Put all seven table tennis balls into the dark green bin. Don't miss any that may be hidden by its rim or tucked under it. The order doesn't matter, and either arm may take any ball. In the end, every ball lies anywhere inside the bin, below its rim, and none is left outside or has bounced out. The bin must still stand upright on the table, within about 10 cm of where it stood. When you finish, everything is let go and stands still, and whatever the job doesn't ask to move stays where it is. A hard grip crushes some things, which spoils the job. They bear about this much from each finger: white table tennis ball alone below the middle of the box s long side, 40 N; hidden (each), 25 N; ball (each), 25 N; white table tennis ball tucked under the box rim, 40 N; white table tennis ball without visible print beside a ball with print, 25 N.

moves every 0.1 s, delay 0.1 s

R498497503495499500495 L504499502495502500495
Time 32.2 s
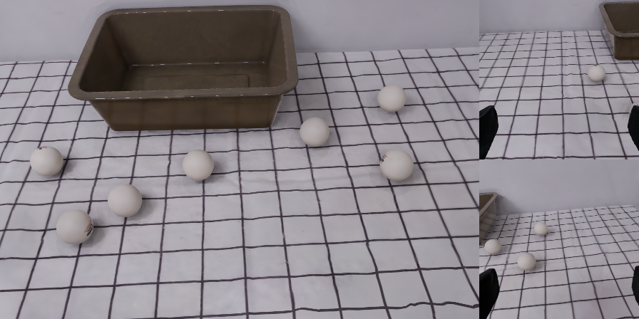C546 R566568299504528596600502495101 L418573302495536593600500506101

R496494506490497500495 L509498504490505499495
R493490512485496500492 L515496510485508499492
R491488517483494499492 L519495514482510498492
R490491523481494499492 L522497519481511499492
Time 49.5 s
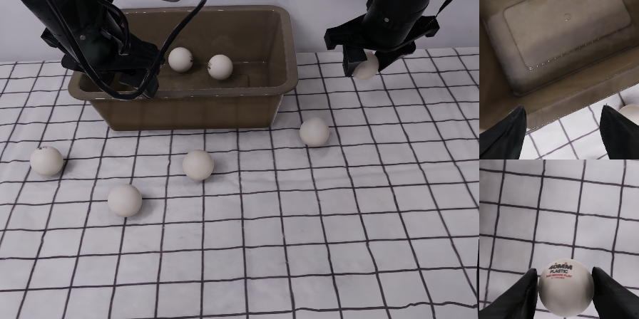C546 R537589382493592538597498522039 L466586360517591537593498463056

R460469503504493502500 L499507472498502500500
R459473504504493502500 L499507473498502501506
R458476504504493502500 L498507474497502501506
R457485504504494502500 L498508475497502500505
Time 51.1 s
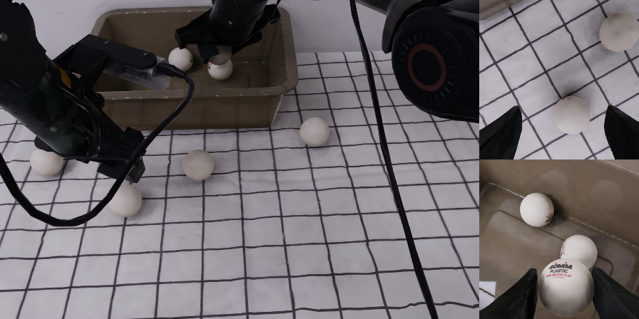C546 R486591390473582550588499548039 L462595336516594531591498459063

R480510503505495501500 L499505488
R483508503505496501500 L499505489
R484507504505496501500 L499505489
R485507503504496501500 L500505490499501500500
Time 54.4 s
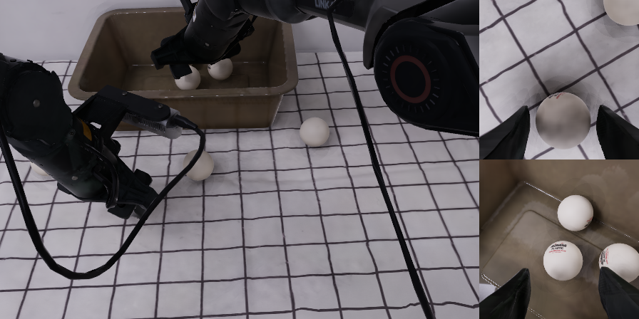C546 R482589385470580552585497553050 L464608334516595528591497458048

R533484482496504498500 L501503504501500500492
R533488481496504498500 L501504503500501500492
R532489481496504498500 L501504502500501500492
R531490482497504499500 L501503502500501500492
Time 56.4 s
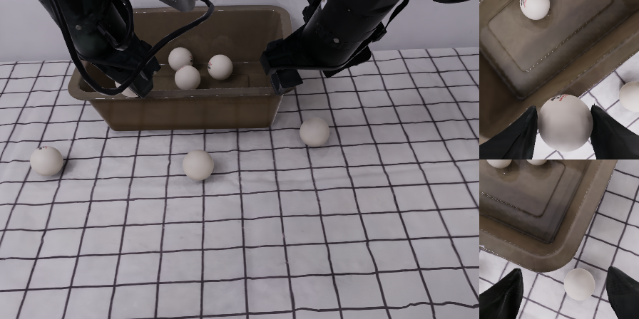C546 R517581360481587545590497543062 L467583364515593533580507441039

R514512490498502500500 L496502539502506503500
R513513491 L496507538502506504500
R512514492498502500500 L497509536502505503500
R511514494 L498512534502505503500
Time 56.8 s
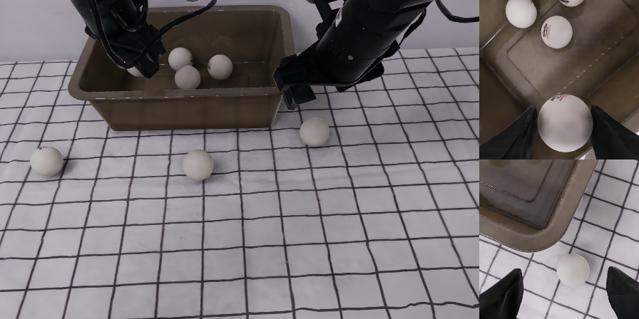C546 R521584357482588544591497542062 L467587377514593533576511436039

R510514494499503500500 L497514534502505503500
R508515495 L497517532502505503500
R507515495498503500500 L496518528502505503500
R506512497 L496511518502504502500
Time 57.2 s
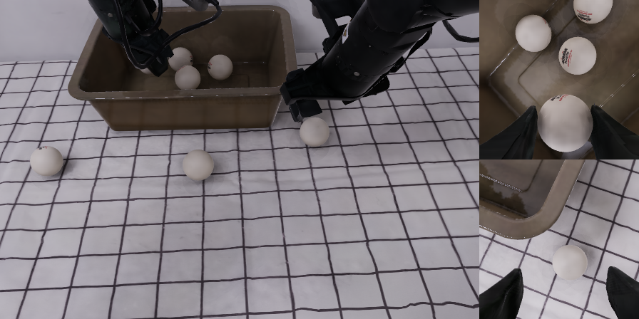C546 R522587356482588544591498541062 L467595388514593534572514432039

R506513497 L496509513502503502500
R506513497 L497508511502503501500
R506514497 L498507512503502501500
R507513497 L497505512503502501500
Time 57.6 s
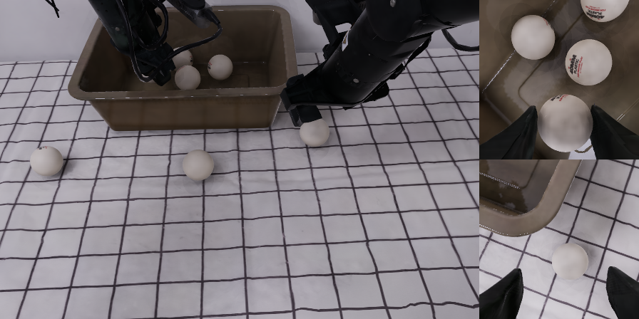C546 R522589356482588544591498541062 L467602390513593533569516429039

R507511497 L497501510503501500500
R506510497 L497499509503501500500
R505510497498502499500 L497498508503501500500
R505510497497502499500 L497498507503501500500
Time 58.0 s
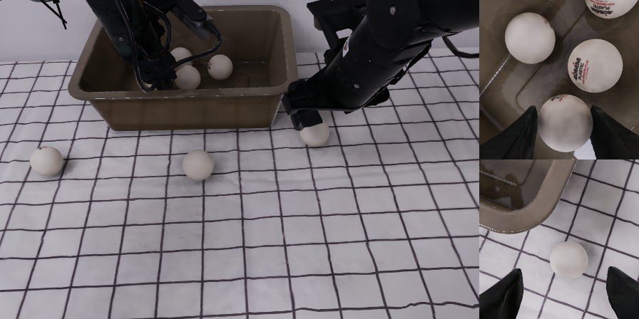C546 R523591356483588544591498541062 L467605391513593533567516428039

R505510497497502499500 L498499507503501500500
R505509496 L498499507503501500500
R505508497 L497498505
R504507497 L497496504
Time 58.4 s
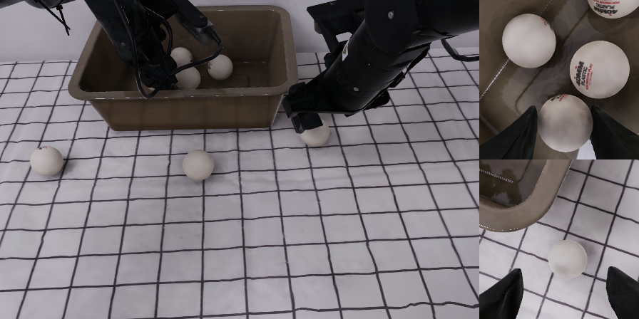C546 R523592356483588544592498540062 L467607393513593534566518427039

R504507497 L497494503
R504506497 L497494503
R504506497 L497494502
R504505497 L497494502
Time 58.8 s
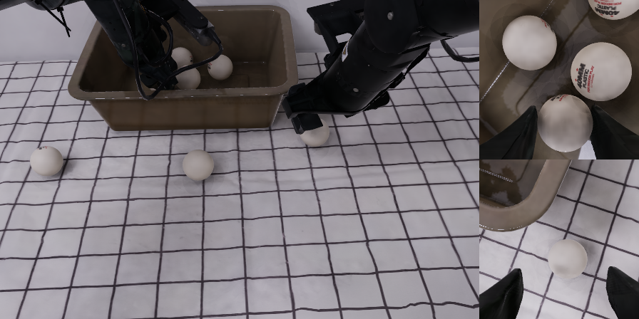C546 R523592356484589543592498540062 L467607393513593535566518427039

R504505497 L497494502
R503503498 L498495502
R501501499 L499495501
L500496501
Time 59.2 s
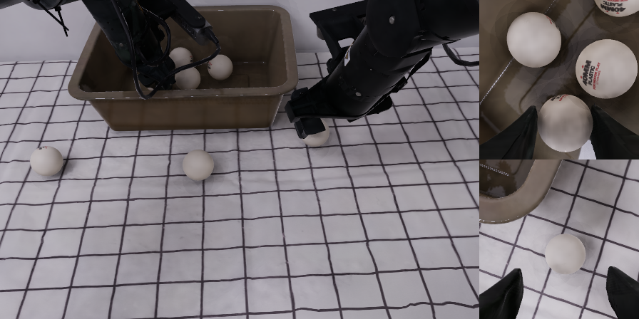C546 R524593355484589542592498539062 L466607393513593535566518427039

L501496500
L501496500
L500497500
hold
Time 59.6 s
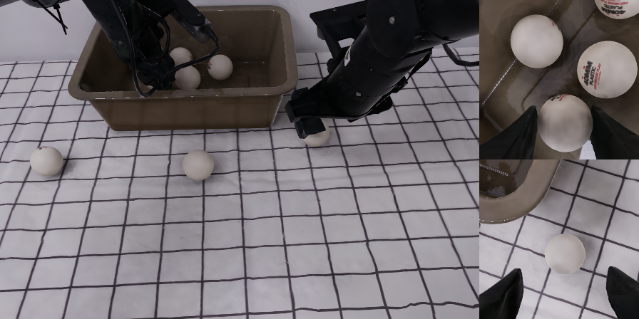C546 R524593355484589542592498539062 L466606393513592536566519427039

hold
hold
hold
R497511507 L500501500500500500514
R495523515 L500500500500500500512
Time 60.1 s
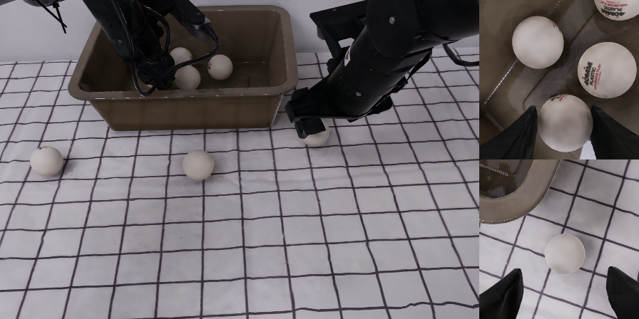C546 R524594355485590542592498539062 L466606393513592536566519427043

R493526519501500500495 L498491497499496499507
R492523520502500501495 L496482494499492498500
R494513517503500501492 L493473490498488497500
R495506514503500501492 L490469486497485497500
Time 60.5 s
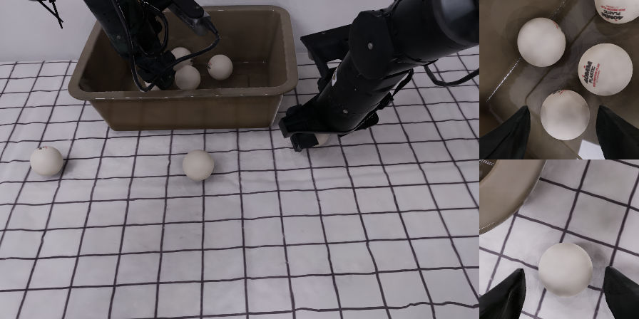C546 R522604359485591540592498539055 L466601392513592537571517431050

R496500510503500501492 L487470483496484497500
R497497508503500501492 L485473480496484496500
R497496506503500501492 L483478478496485496500
R498496506502500501492 L482481477496485497500
